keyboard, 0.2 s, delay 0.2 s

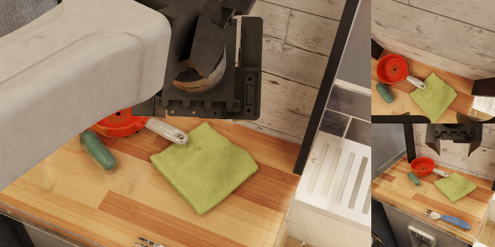R 14 475 369, 8 81 58, 100 -4 -8, 74. Camera 622, 0 80 60, 100 0 0

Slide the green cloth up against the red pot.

> d2 f8 s3 k1 q2
